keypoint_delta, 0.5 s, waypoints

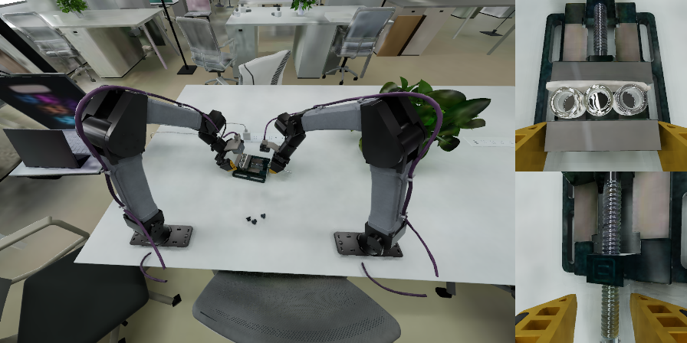R 56 517 362, -49 83 -26, 20 40 90, 39. L -99 516 404, 62 77 -16, -25 0 -97, 80. Camera 554, -1 83 55, 100 2 0

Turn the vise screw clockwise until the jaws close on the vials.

R482482453518545608529483624 L500500500502500509497500490
